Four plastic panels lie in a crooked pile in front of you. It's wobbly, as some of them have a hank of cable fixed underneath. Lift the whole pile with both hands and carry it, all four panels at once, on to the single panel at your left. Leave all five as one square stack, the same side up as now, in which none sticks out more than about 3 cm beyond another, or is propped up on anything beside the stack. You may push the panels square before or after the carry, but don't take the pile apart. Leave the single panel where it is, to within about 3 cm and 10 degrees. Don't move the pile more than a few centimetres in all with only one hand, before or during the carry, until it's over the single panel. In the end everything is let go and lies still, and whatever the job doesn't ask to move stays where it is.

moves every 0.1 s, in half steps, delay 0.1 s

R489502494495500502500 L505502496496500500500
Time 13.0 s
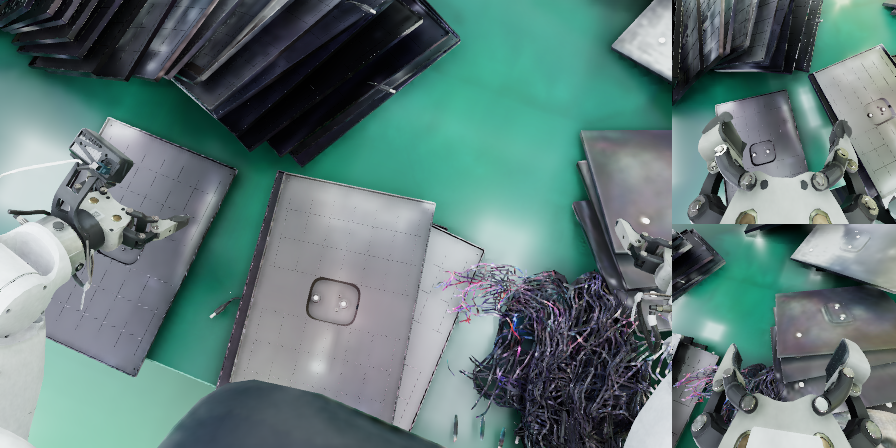C575 R611710308507557582600500491120e567701193 L436710319550559564580498440120e399694204

R478506490492498506500 L512504492491500500500
R450506483483496512500 L526506484484500499500
R431512474475496518500 L534510478478500499500
R408510467469492523500 L546514470471502498500
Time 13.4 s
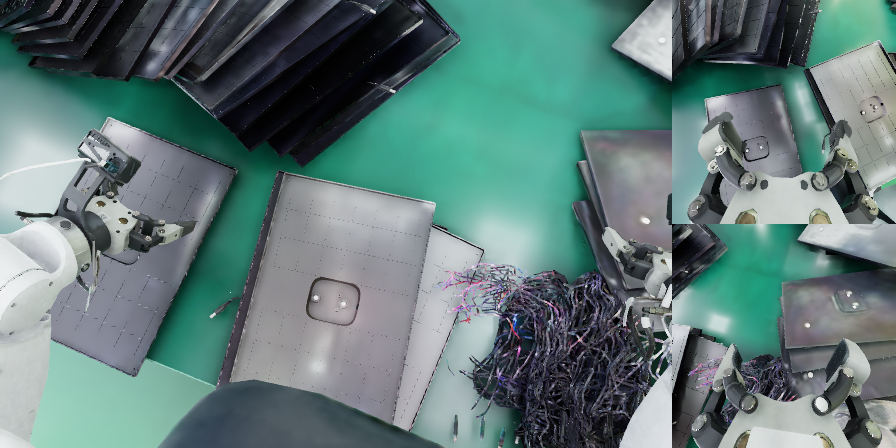C575 R602713303501567574599508492120e568701193 L440712316549566556581490442120e398695207

R397514461463492526500e521490502 L553514467465502496500e466498546
R392512461463492526500e584462473 L555514466463502497500e457494555
R396518455460490523500 L551518463462502500500
R403524447458488519500 L554518464464502499500
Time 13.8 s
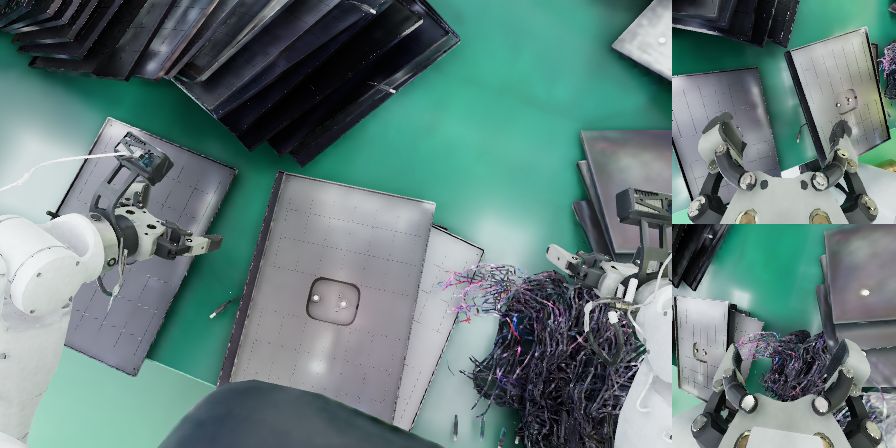C575 R583716296483581557597525493120e575697193 L449716309551577539580475446120e394695215

R401522451459488521500e592422500 L555518466463502497500e474492563
R403520452460490523500e572428518 L555518466463500497500e445474573
R406520453459492521500 L548522465463502501500
R402520454460492523500 L549522462462502500500
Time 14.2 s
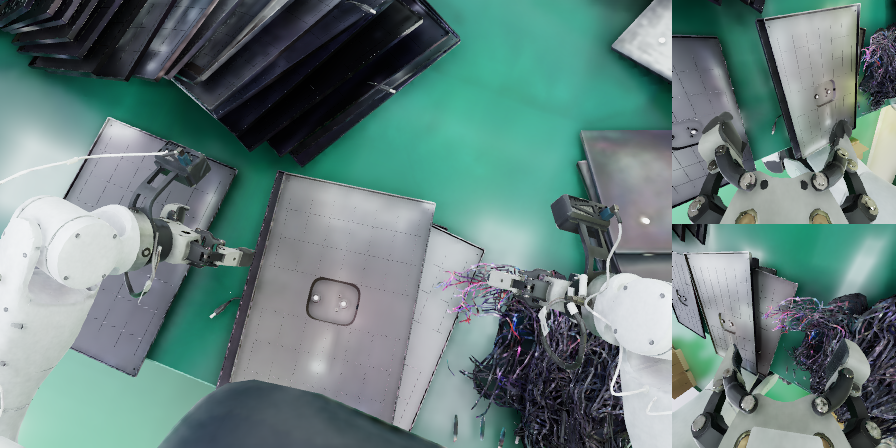C575 R561720286464589529591540490120e592684193 L460720301552583517580459455120e389693227

R400518455459490525500 L550520464462500500500e476476573
R413518458462492522500e511470543 L545520468467502500500e484478567
R420516464467494519500 L539518474471502500500
R432514472474494516500 L532514479476500500500
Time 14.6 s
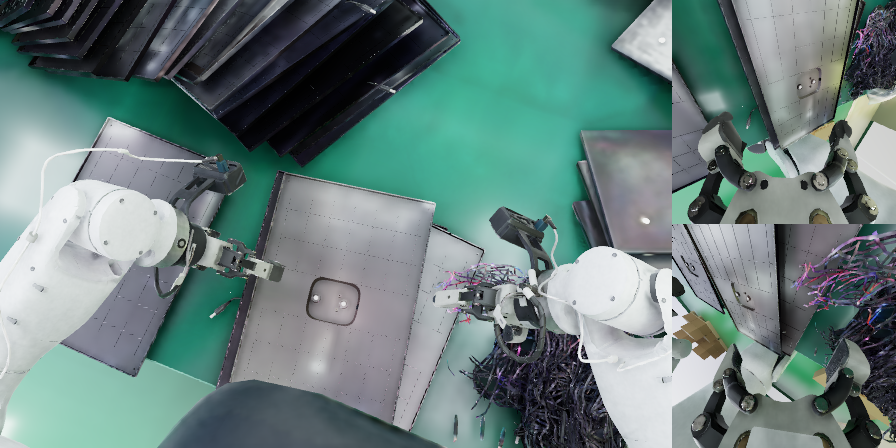C575 R541723277448585502584552481120e595678201 L469723294553584495579448467120e385689240

R443510476478494514500e495494528 L528510480479500498500e500490538
R463506486484498509500 L520508486487500500500e491482533
R477506493491498504500 L508508494492500502500
R489502496 L504502498
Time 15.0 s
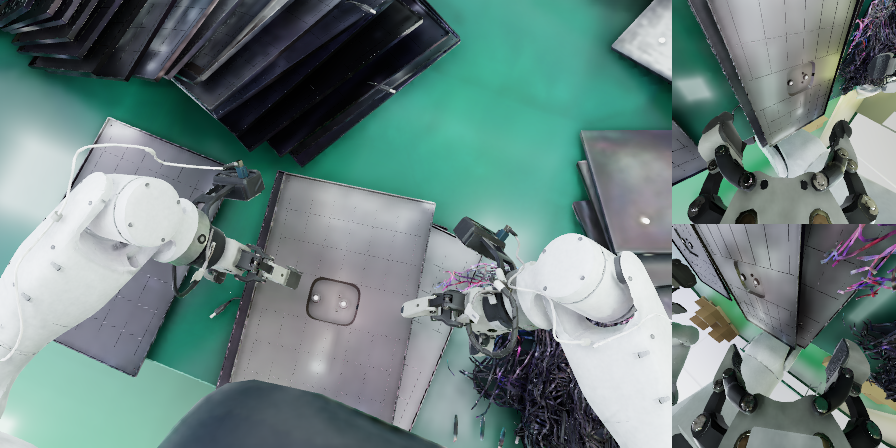C575 R530725272440579489579556476120e594677205 L474726290554583484579444474120e385687246

R495500498e506488504 Le495494509
Re508488503 Le494494507
R504502500
hold
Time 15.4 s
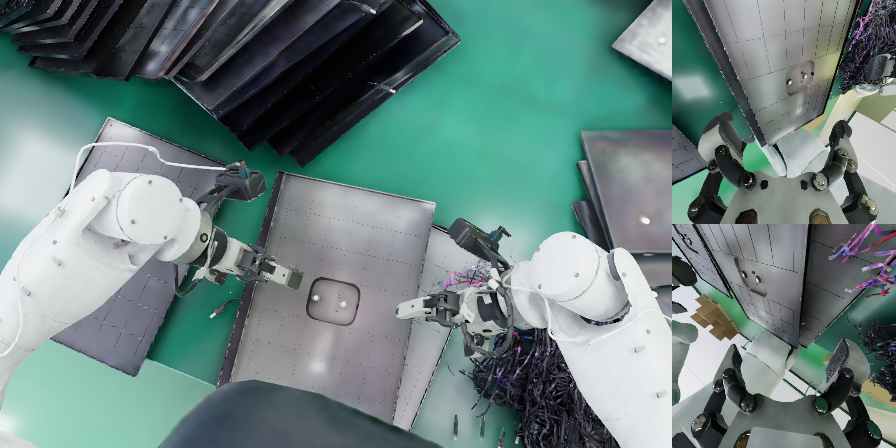C575 R529725272440579488579556476120e594676206 L475725290554582484578443475120e385687247

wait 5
R501530502512508497500 L500532500
R502560504523516492500 L502562499
R499580494523518492500 L501584493e496498495
R495582494523518494500e500522438 L503586492e494496501
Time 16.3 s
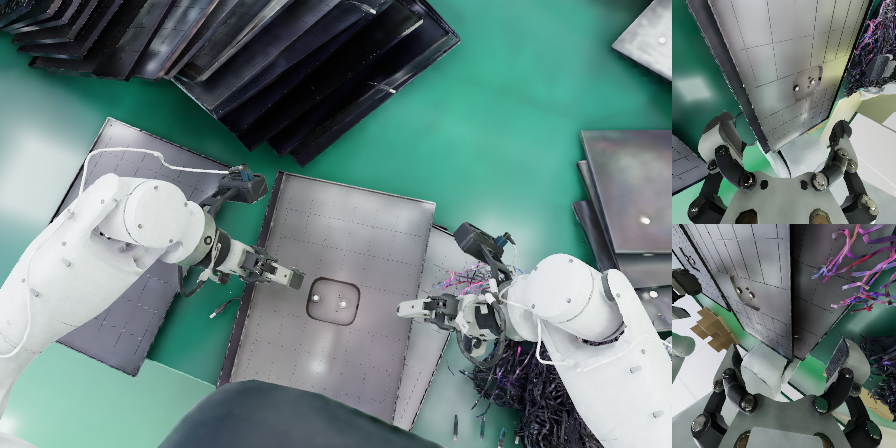C575 R531735274444583504580556476120e594679199 L476735290555582485578443475120e385688246

R482570495518514496500e493520457 L505574491
R471556494510508498500 L517556490
R452538505 L537536485
R439526510 L547524483e524510513
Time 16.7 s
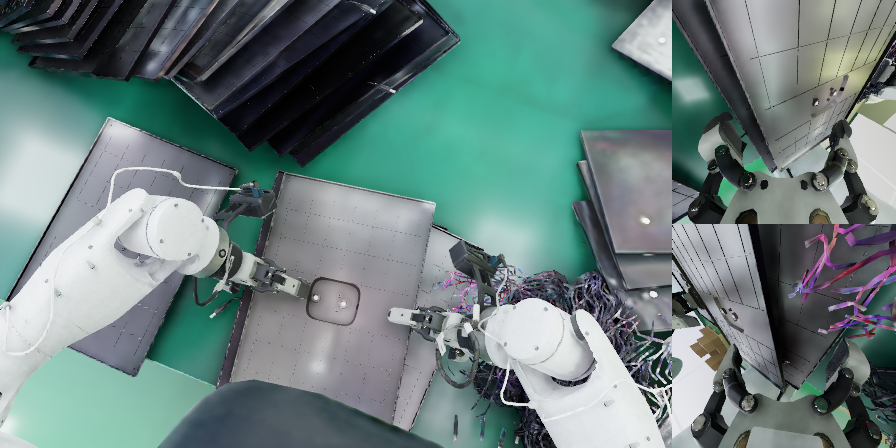C575 R528746275447583517580555475121e593683193 L477746289554583484579444475120e386688246

R432514509 L550510484e521506517
R438506509 L550502475
R500500500500500500500 L500500500500500500500
R500500500 L500500500
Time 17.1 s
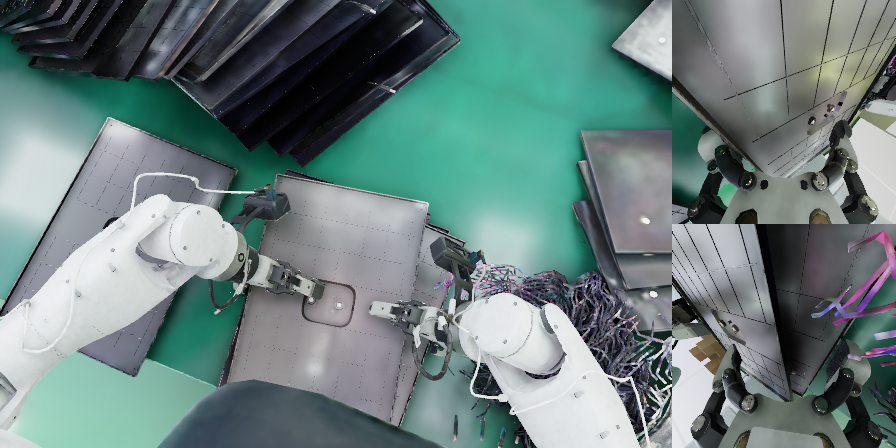C575 R520748277447583517579556475122e589686196 L483749288553583485580445476121e389690247

R514504502 L490502507
R492500502 L503502497
hold
hold
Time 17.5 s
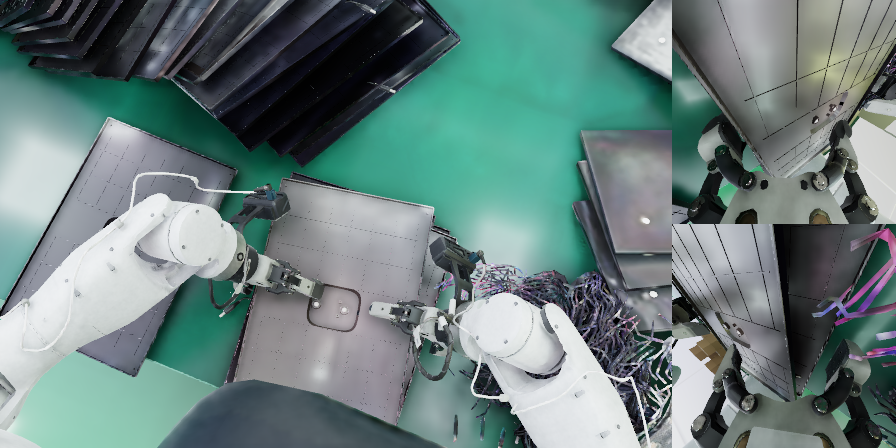C575 R522749277448584518580555474121e589686196 L481749290553584486580446476121e389690247

hold
R486498498501498502500 L505500487497502499500
R475498494500494504500 L505500478497504497500
R474498496499494503500 L509498481
R478500501 L512498488
R482496504 L515498493
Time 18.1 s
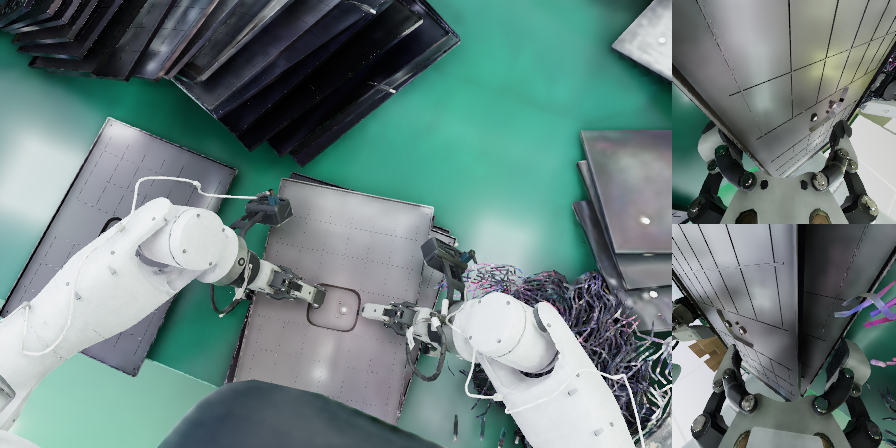C575 R519749277447583516580555476121e588687197 L482749287553583484580445476121e389690247

R481496502 L514496496e500496513
R485496500 L515494493e498494514
R486496502 L511494491
R489496501 L512494492
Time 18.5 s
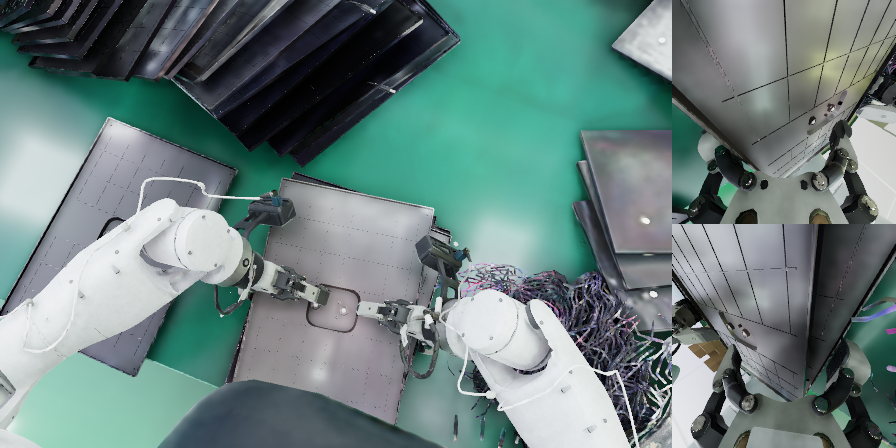C575 R517749277448584516580555476121e587687198 L483750287552584485580445476121e389689248

R491496500 L510494493
R493496499 L510494493
R493496499 L510494493
R493496499 L510494493
R493498499 L510494493
R496498500 L508494494
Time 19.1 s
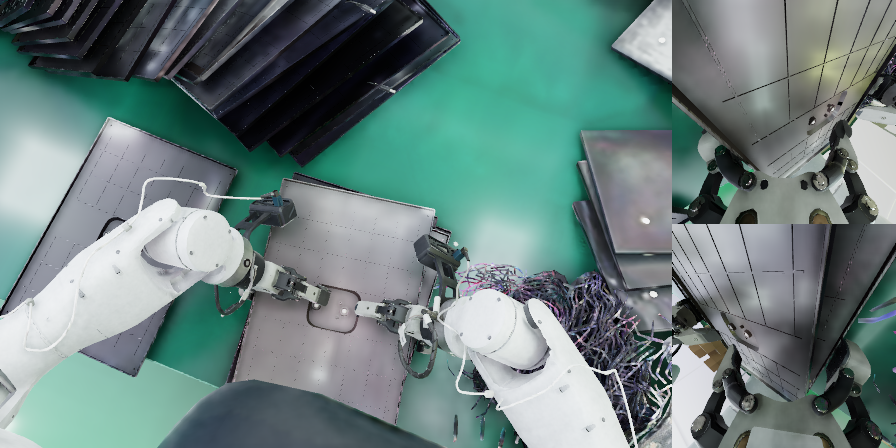C575 R517748277447583516580555476121e587687199 L483749287552584485580445476121e389689249

L508496494
L506496495
L505496496
L505496496
L505496496
L505496496
L505496496
L505496496
L505496496
L505496496
L505496496
R496500500 L508496494
R492500502 L513496494
R490500502 L515496493
R489500501 L512496492
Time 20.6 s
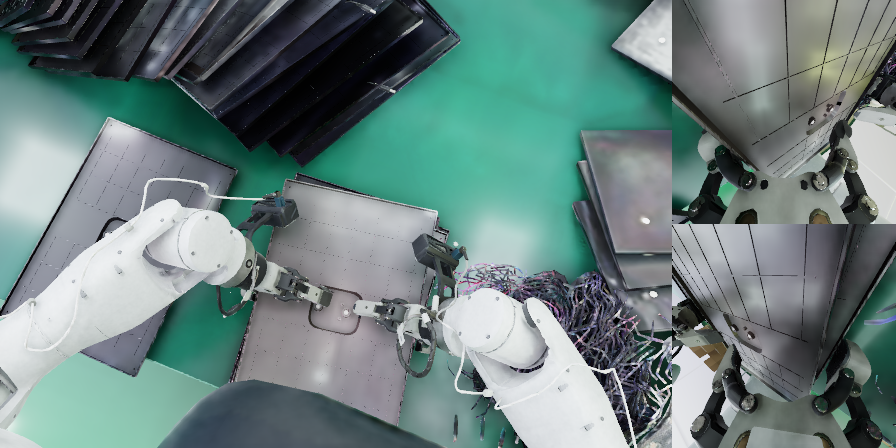C575 R516748278447583516580555476122e587687199 L485749287553583485580445476121e389689249

R503502503 L496496506
R516502506 L485494516
R530502532496500502500 L485496544507500497500
R544502559492502502500 L488500574516498497500
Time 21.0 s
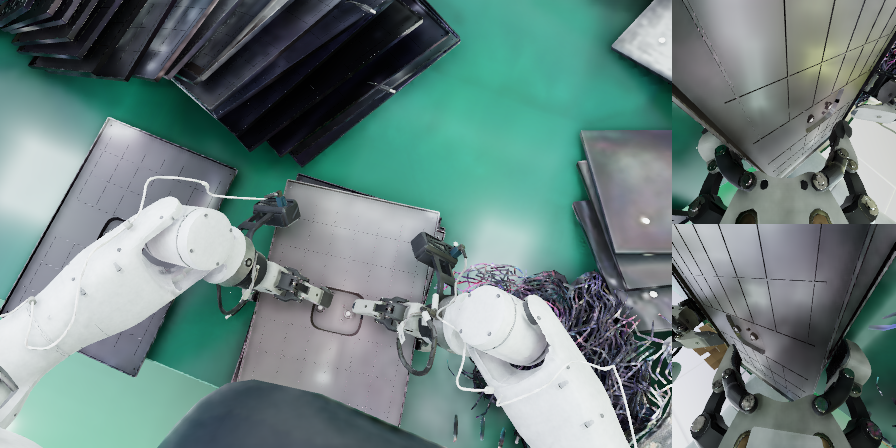C575 R516748279445582515579557477122e586687201 L485748288554582484578443475121e390689250

R551502587491504500500 L500502592519498498500
R546502600491504500500 L512502598521498497500
R539502605489504501500 L525500598520498495500
R540502607488504499500 L526502596520498495500
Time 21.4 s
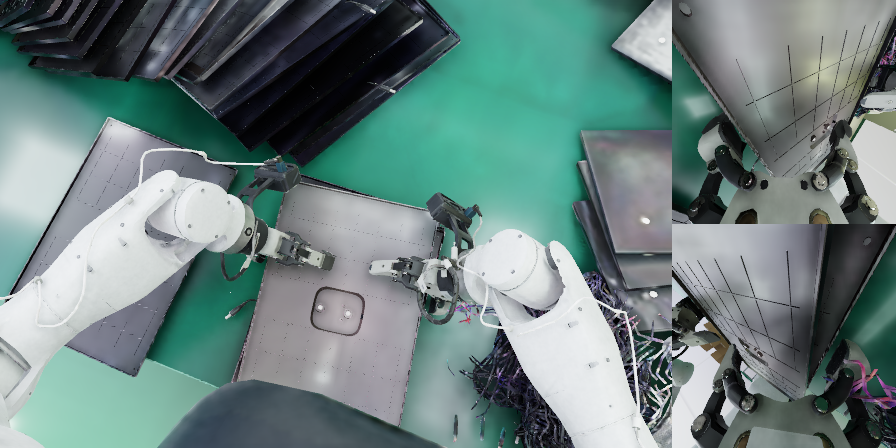C575 R523748297443582508578557473121e580683217 L487748306558582496576444467121e394689255

R526502587493504499500 L529502573516498497500
R515500566495506498500 L531502548511498499500
R504504533495504498500 L525502521
R499502518 L518502511
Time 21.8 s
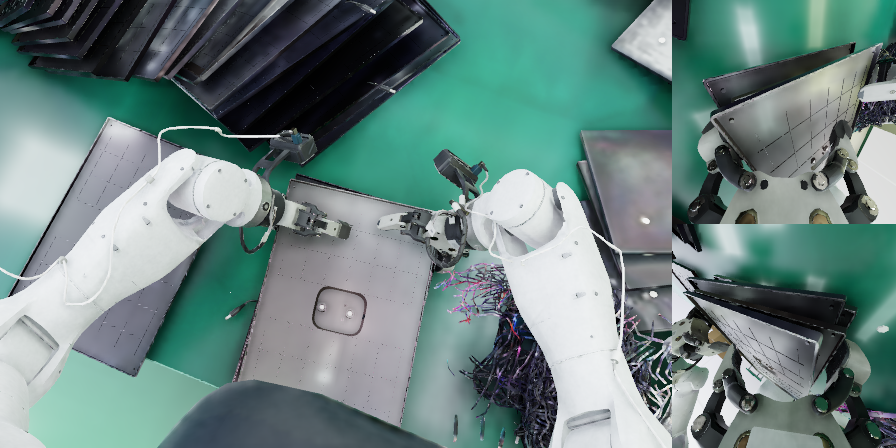C575 R525748309443582505577556470121e572679230 L493749316559581502575446463121e400690259

R498502510 L514500502
R494500507 L513498499
R501498502 L502498499
R510498498 L489498501
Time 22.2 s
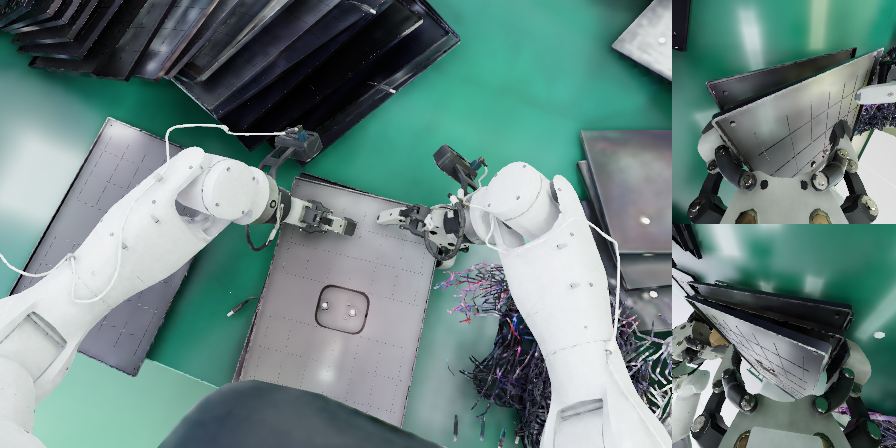C575 R525749310443582505578555469122e570678232 L494749317558581503576447463121e402690260

R508498498 L489498501
R508502498 L492500502
R508504498 L495500502
R508504498 L495500502
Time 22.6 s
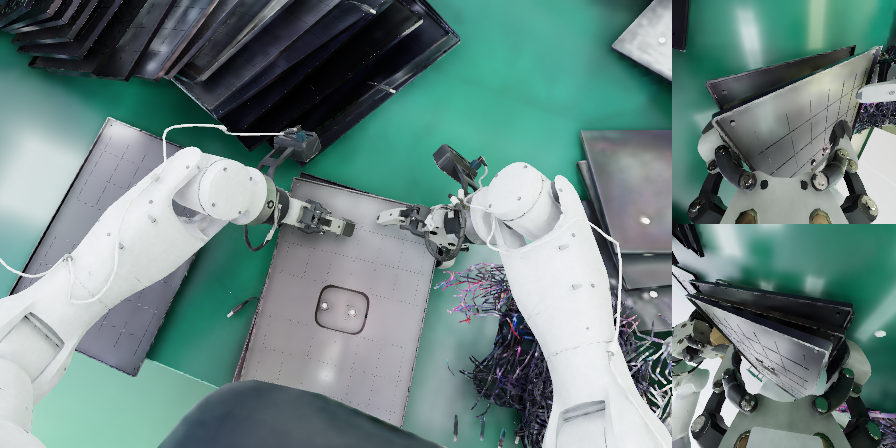C575 R525748310443582505577556470122e571678232 L494748317559581503575446462121e401690260

R508504498e510494498 L495502502
R508504498e510494498 L495502502
R509504500 L496502502
R508500503
R505500502
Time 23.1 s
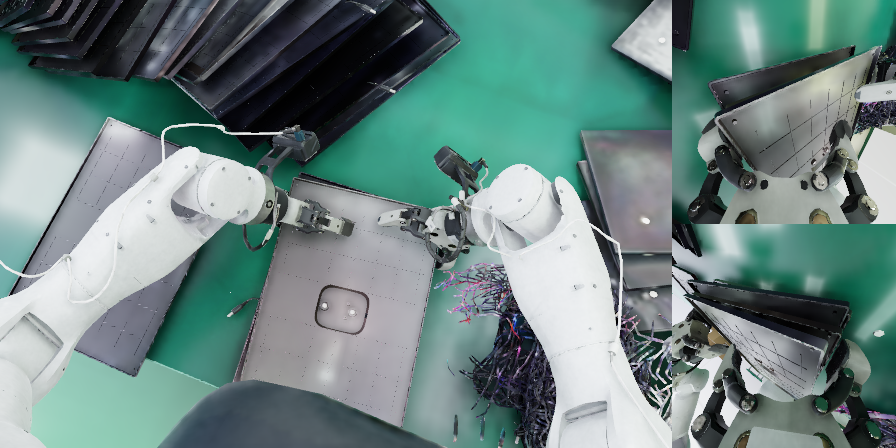C575 R526749310443582505577555470121e571677232 L494748317559581503575446463121e401690260

hold
hold
hold
hold
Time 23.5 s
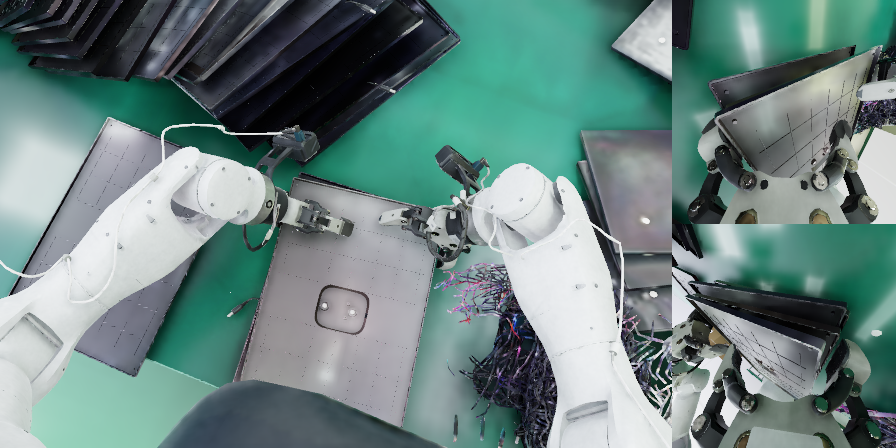C575 R526748310443582505577555469121e573678230 L494749317559581503575446463121e400690259

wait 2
R505498472504500505491 L482502480495500498500
R507496444509500511491 L466502459488500499500
R503500406514502516481 L459502429483500501490
R494500386517502519486 L461498410478500501490
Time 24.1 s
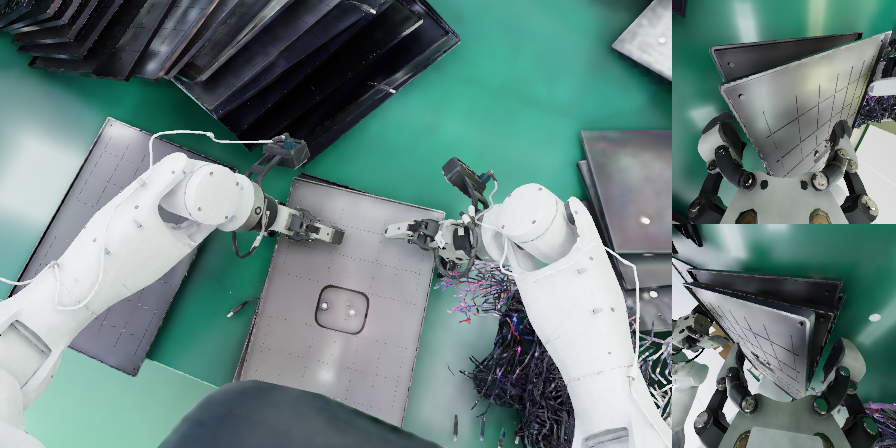C575 R527747304440579510574560472111e579680222 L489749312559581499575444466119e397690257

R487502376518500520478 L463498400478502499487
R484502378517500523485 L462498403478502499492
R480506404513500518484 L476500419482500499492
R479510426508500512492 L489502437487500501495
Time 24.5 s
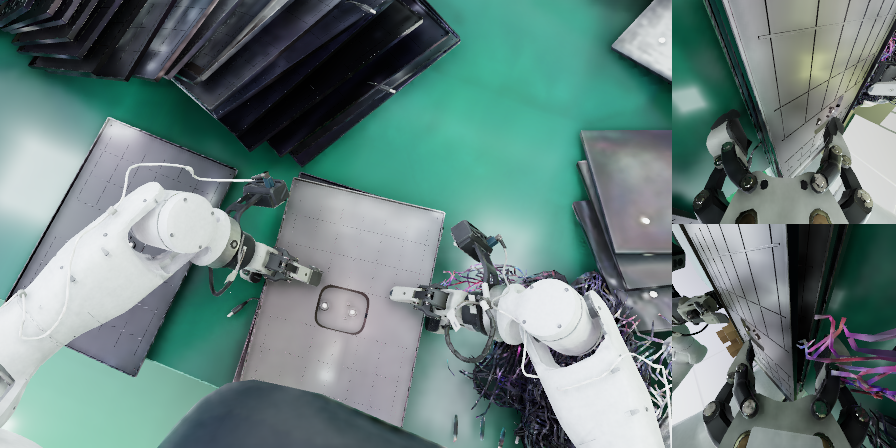C575 R525747282429568520565573480086e590685197 L482749293559579486575439474105e388688249

R479504463505498506495 L503500463493500499500
R485502487 L510500484
R490498502501500502490 L511500495500500500490
R489498501501500502490e490510498 L512498497500500500490
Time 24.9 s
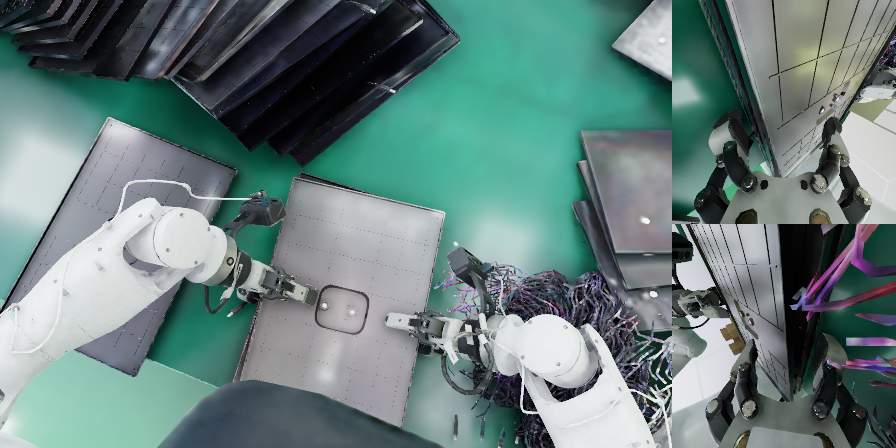C575 R523749275427565522562576482077e591686189 L481750287559579483576439477099e386688246

R489498501501500502483e490510498 L510496498499502498483
R486494502501500502487 L512494497499502498487
R483484501502498504489 L514484496500502496487
R478472501502496505493 L517474494500502496492
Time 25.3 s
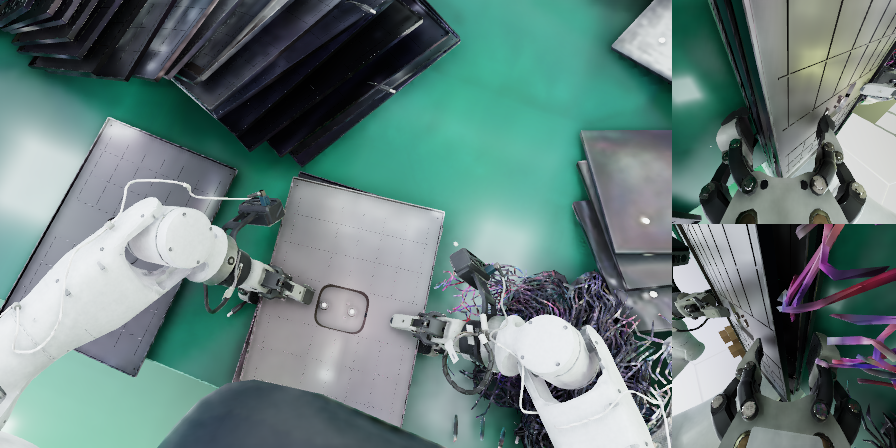C575 R524750275429566522563575480063e591686189 L480750287557580483577441478087e386688246

R474456487502496505492 L512458479499502494490
R471442476502496505492 L509446467499502494490
R466442465504496505490 L504444456499502494490
R462448460504496505490 L502450451499504494490
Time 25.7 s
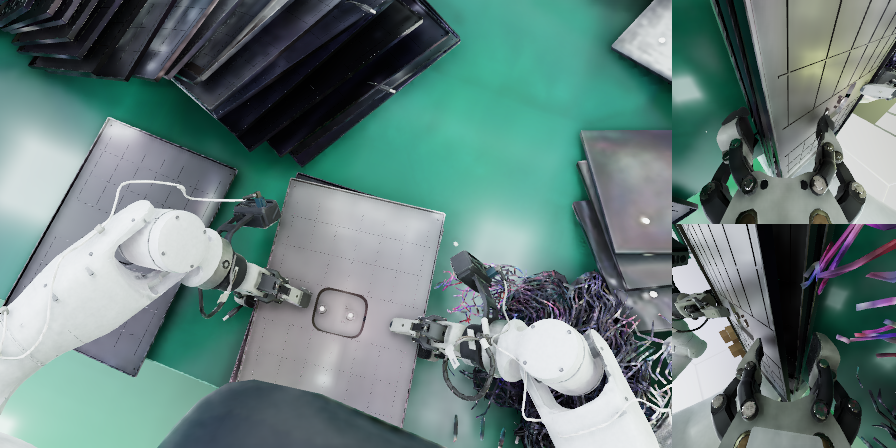C575 R523743272429567522564574480063e593684186 L479743284557581484577441478086e383686245

R467464471502496505490 L506466464498504495490
R474478487503496507490 L513480481498502495490
R479484497503496507490 L517486488499502494490
R477484497502496505490 L517486490499502494490
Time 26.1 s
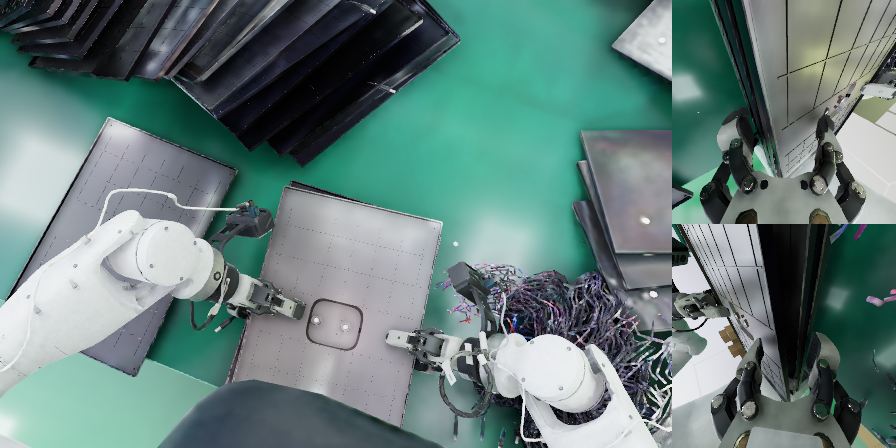C575 R522740268429567522564574480063e594682183 L477741281557581484577441478086e380685243

R478484499502496505490 L517486490499502494490
R478484499502496505490 L517486490499502494490
R478484499502496505490 L517486490499504494490
R478484499502496505490 L517486490498504495490
R478484499502496505490 L517486490498504495490
R478484499502496505490 L517486490499502494490
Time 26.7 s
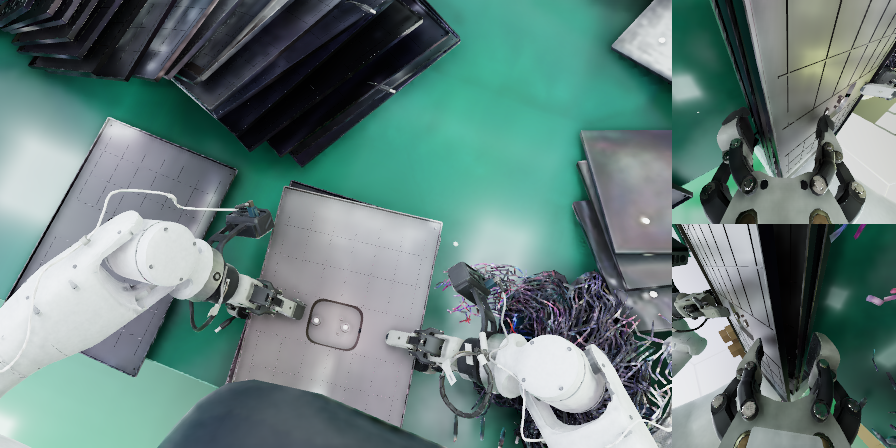C575 R522740268429567522564574480063e594682182 L477741281557581484577441478086e380685242

R478484499502496505490 L517486490499502494490
R478484499502496505490 L517486490499502494490
R478484499503496507490 L517486490499502494490
R478484499503496507490 L517486490498504495490
